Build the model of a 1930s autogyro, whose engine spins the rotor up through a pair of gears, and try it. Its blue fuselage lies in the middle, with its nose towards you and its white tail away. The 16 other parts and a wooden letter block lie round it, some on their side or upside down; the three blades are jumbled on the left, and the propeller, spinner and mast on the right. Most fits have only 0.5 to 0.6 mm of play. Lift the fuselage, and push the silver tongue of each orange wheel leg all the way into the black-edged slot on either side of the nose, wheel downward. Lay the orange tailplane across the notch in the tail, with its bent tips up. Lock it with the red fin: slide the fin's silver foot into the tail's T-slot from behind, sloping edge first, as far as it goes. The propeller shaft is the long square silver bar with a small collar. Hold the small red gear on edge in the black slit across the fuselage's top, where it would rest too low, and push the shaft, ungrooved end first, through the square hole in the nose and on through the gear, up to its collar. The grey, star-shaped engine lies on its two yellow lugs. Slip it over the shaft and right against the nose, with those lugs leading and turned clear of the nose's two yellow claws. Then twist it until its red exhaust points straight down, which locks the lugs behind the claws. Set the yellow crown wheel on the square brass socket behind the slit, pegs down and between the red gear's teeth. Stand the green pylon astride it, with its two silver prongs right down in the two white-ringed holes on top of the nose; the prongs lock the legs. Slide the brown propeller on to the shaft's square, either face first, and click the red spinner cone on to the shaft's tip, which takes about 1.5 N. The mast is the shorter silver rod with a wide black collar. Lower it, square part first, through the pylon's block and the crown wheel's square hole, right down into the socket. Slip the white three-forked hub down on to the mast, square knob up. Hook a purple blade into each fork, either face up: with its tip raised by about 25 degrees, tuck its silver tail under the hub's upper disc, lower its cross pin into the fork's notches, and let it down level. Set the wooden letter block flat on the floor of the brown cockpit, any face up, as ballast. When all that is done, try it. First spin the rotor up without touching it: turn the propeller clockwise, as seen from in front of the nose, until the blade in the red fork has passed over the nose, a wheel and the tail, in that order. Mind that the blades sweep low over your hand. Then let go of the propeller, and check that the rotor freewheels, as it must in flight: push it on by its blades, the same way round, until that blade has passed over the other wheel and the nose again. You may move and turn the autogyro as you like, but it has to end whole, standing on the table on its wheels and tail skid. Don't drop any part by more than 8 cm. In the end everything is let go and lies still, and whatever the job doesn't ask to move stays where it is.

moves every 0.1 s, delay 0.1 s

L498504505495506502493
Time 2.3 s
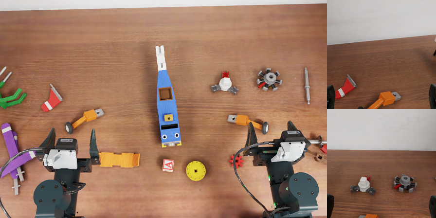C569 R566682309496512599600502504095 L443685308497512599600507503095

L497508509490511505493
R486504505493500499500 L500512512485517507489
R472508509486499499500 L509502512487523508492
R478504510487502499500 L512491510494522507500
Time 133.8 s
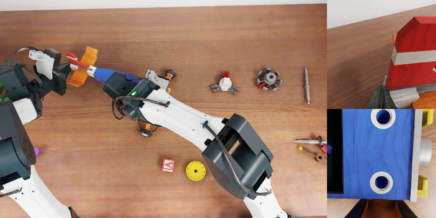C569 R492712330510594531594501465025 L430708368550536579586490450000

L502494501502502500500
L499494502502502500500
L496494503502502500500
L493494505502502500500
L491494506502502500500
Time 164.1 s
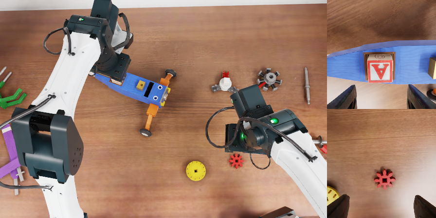C569 R552699302502599514600499493065 L466696350505599513594500465052

R501521481486495502500 L500484502504500500500
R499519486490496502500 L500484502505500500500
R498518490492497502500 L500485502505500500500
R498517491494498502500 L500489501503500500500
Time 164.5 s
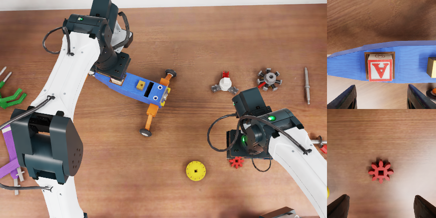C569 R554706297502600503600498496065 L466693350505599516594501465052

R498515494495498502500 L500496501
R498514494496498502500
R498514494496498502500 L500503500
R497514494496499502500 L500503500
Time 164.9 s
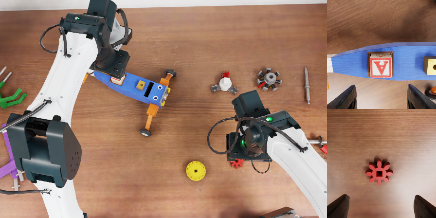C569 R554708297502600502600498497065 L466691351505598518594501465052

R497512494495499502500 L500503500
R497510495496499502500 L500502500
R497507495496499502500 L500502500
R498506495497499502500 L500503500
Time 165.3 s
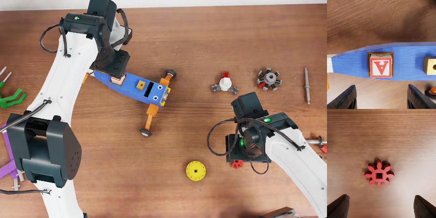C569 R554711297502600501600498497065 L466691351505598518594501465052

R498505496497499501500 L500504500
R497505496497499501500 L500504500
R497504497497499501500 L500504500
R498502497 L500503500
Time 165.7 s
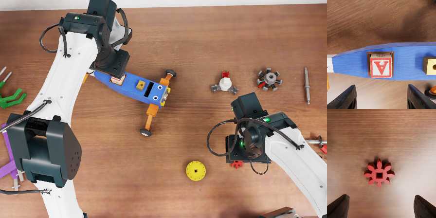C569 R554712296501600499600499497065 L466691351505598518594501465052

R498501498 L500503500
L500503500
L500503500
L500503500
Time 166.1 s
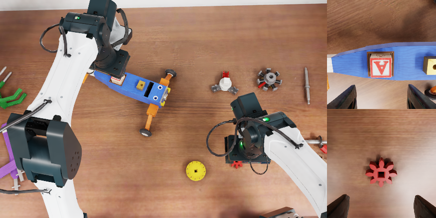C569 R553712296500600499600500498065 L466691351505598518594501465052

hold
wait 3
R501510500
R501519500
R500517499
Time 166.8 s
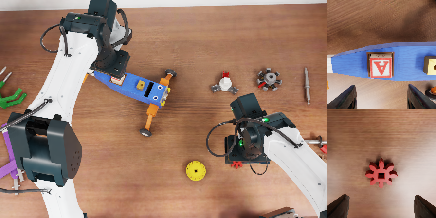C569 R553715296500600499600500498065 L466692351505598517594501465052

R500515499
R499514501
R500516500
R500510499
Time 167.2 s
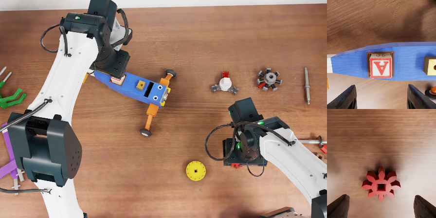C569 R553720295500600498600499498065 L466692351505598517594501465052

R500508501
R500507503
R500509502
R500508501
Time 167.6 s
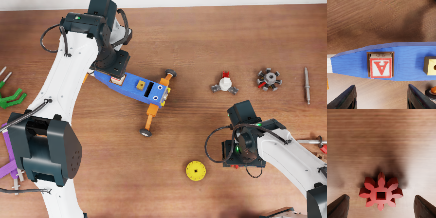C569 R554723295501600498600499498065 L466692351505598517594501465052

R500508501
R500508501
R500506501
R500503501
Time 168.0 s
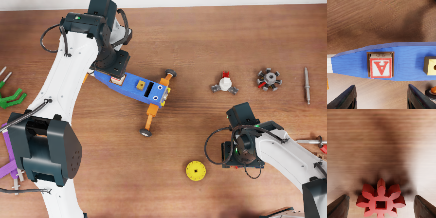C569 R554726295501600498600499498065 L466692351505598517594501465052

R499501502
R499501502
R499501502
R500501502
R500501502
R500500502501500501460
R499500502501500501460
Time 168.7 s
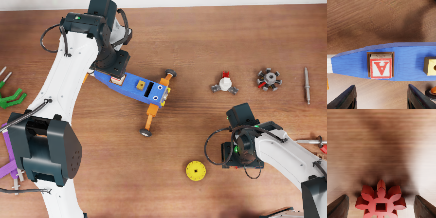C569 R553726295500600498600500498045 L466692351505598517594501465052

R500500500501500500460
R501500500501500500460
R501500500501500500460
R501501499500500500460
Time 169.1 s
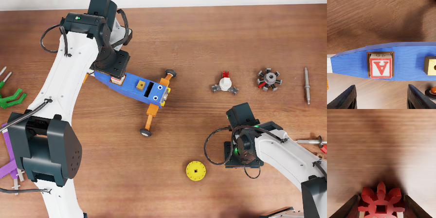C569 R553726295500600498600500498043 L466692351505598517594501465052

R501501499
R501500499
R501500500
R501501500
R501494500
R501487500
R502480502500502502490
R503472508501504504490
R504471517502507508490 L513494496502499496496
R505473520501509511490 L527489492503497493500
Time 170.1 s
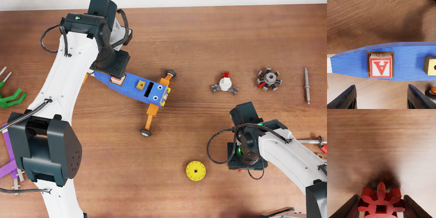C569 R556722294499600493600501494043 L466692351505598517594501466050

R505477518500510512490 L536483488504496490500
R503478517499510513490 L544472486506495488494
R501479517498510513490 L544464485508494486494
R500481517498510513490 L542463485509493485500
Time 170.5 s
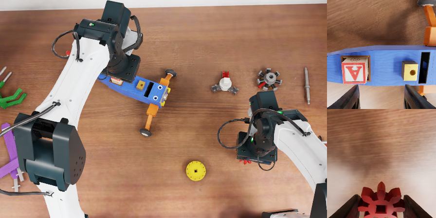C569 R559717297487599491597511480043 L477692348511597520595496468043

R499481517498510514490 L542465484508493485495
R499481517497511514490 L543468483506493485495
R498481517498511513490 L542469483505493485500
R497480519498511513490 L541469482505493485495
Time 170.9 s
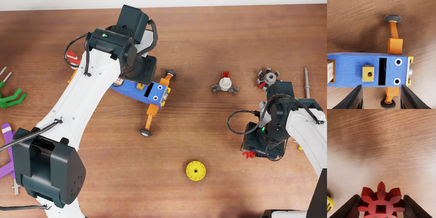C569 R560713301474596488592520468043 L491686344521594527595487473039

R496479519497512514490 L541467482506493485495
R496480520497513513490 L539467482506493485500
R495480519497513513490 L540467482505494485500
R494479519497514514490 L539468482505493485500
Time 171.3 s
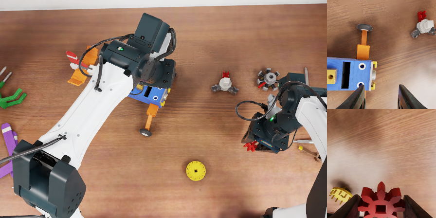C569 R560710304464592486586528458043 L502681341529590533595478476034

R494480520497514514490 L538469482505493486500
R493480521497514514490 L537469481505493486500
R492479521496514514490 L536468482505493486500
R491479521496514513490 L533468484505493487500
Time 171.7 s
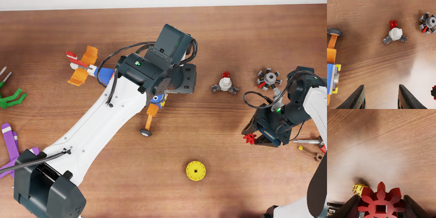C569 R559705309450586487575536444043 L518675336540582540591465479034

R489476524496517515490 L530481492504493489500
R487474527494519516490 L527493501504494491500
R484472530493520518490 L514497502502495495500
R482471532493521519490 L505500501500497498500
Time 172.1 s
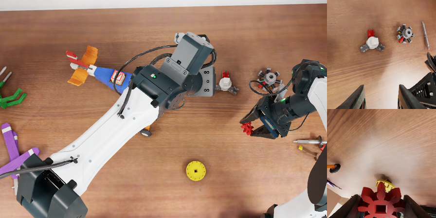C569 R556701316438578491561541431043 L528671335547576545588457481034

R479470532492522520490
R477469532491522521490
R474469534491522521490
R472469535491521521490
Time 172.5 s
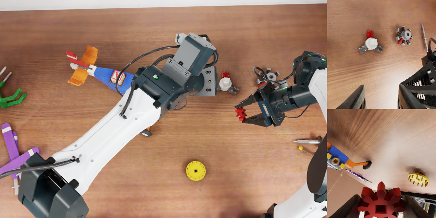C569 R552696323426567498541543419043 L528672335546576546588457482034

R470468533491520520490
R471470529490517519490
R475472523490515517490
R483477514491510513490
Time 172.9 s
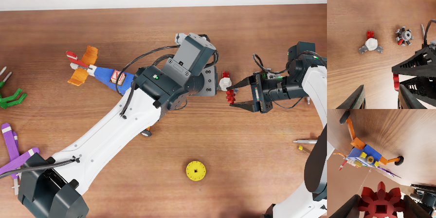C569 R544690334417554511516543411043 L528672335546576546589457483034

R485480510492508511490
R486481509494507510490
R485482509495506509490
R486484505495505508490
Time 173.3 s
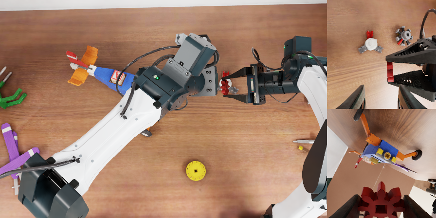C569 R541688338414548515506540408043 L528672335546576546589457483034

R488484503495504507490
R489483502496504507490
R489482502497504507490
R489482502498503507490
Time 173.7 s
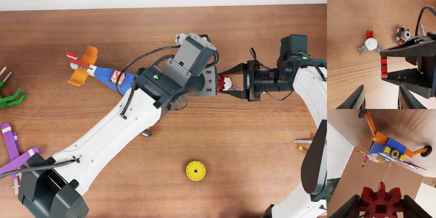C569 R538688341413546518500536407043 L528672335546576546589457483034

R490481500498502506490
R493481498499501505490
R495483497500500504490
R495483497502500503490
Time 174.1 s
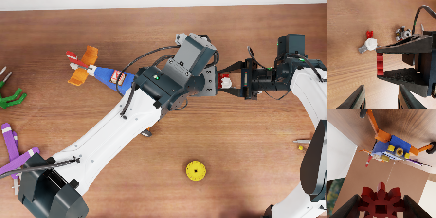C569 R537687341412544518497533406043 L528672335546576546589457483034

R495483497503500503490
R496483497503499502490
R496485498502499502490
R498491499
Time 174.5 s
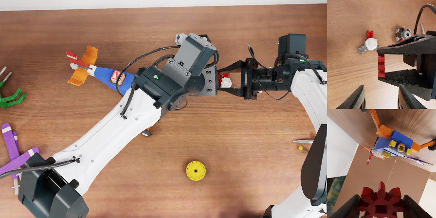C569 R536685340411542519497534406043 L528672335546576546589457483034

R499495501
R500496501
R500496502
R500496502
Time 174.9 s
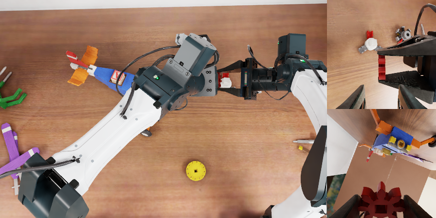C569 R536684340411542518497534406043 L528672335546576546589457483034

R500497502
hold
hold
hold
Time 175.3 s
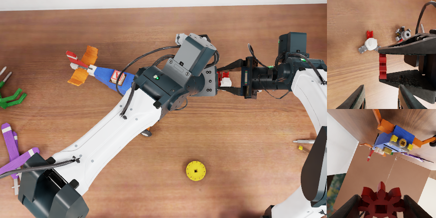C569 R536683341411542519497535406043 L528672335546576546589457483034

hold
L505506503
L509511506500500501500
L510516507
L509518508
L508512509
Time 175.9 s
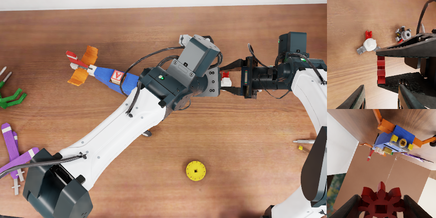C569 R536683341411542519497535406043 L531675336546576545589457482034

L507507508
L505504506
L505503506
L506502507
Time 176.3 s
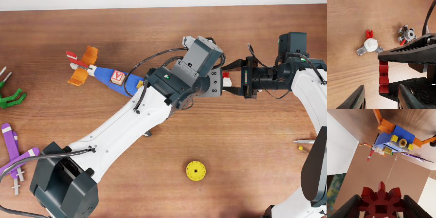C569 R536683341411542519497535406043 L532678338545577545589458483034

L506505508
L506504507
L505500506
L504496505
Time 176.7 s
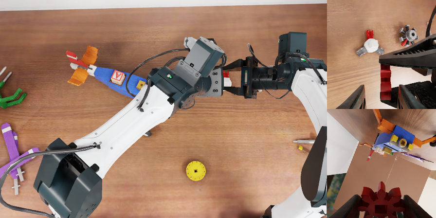C569 R536683341411542519497535406043 L533681339545577545589458483034

L504495505
L504495505
L504495505
L503495505
L502494503501500499466
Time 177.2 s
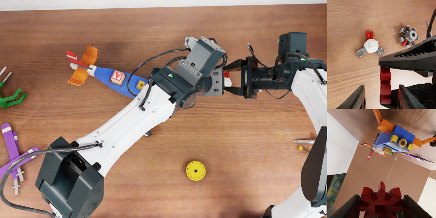C569 R536683341411542519497535406043 L534681339545577545589458483034

L501496502501500500466
L501498501500500500490
L499499501500500500492
L499499501500500500492
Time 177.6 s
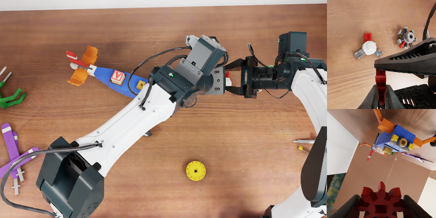C569 R536683341411541519497535407043 L534680340545577545589458483009

L499499501500500500492
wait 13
R501501500500500500518
R500502499500500500518
R500501499500500500515
L500503499
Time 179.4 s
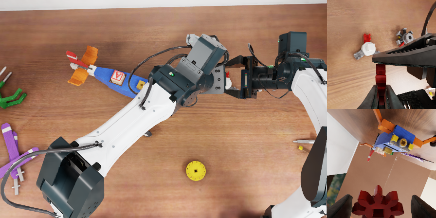C569 R536683341411542519497535406059 L535679340546576546589457482009

L499503499
L499503499
R507497498 L499503499
R513493497 L500503499
R512492499 L500503499
R514488503505499500500 L498503500
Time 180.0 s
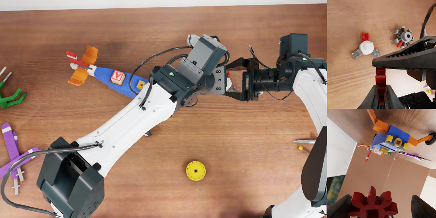C569 R538683339411543517497531405059 L535679339547576544588457481009

R513487503505499501500 L497503502
R513488504505499501500 L497503502
R511490505505499501500 L497503501
R510490506506499501500 L498503500
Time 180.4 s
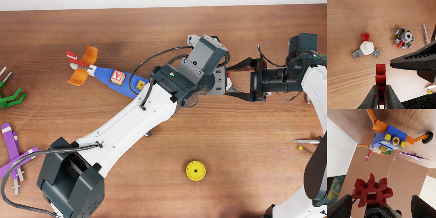C569 R541681338412543517497532405059 L535679340546576545589457482009

R509491505505499502500 L499503500
R509492505504499502500 L499503500
R509492505504499502500 L499503499
R507494507504500502500 L500503499
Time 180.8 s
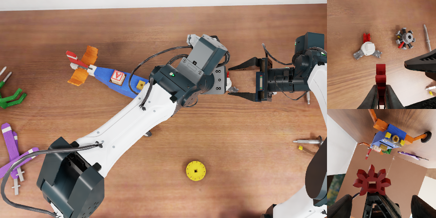C569 R544679337412543518498534406059 L535679340546576546589458482009

R504497507503500502500 L500502499
R502498507
R502498506
R502498506
R502498506
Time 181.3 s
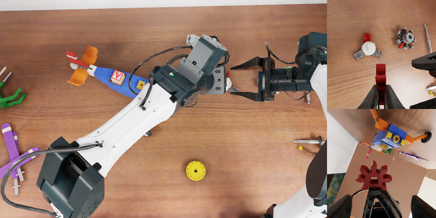C569 R545678337412543518498535406059 L535680340546576546589458482009

R501499505
R501500503
R500500502
hold
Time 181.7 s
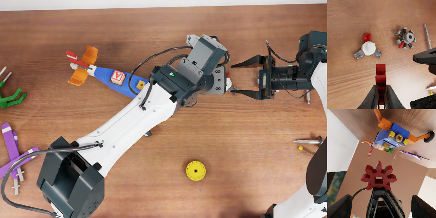C569 R545678338411542519497536407059 L535680340546576546589458482009

hold
hold
R506503500502499496500
R511506500505498492500
R517510500509496487500 L489503501498501504492
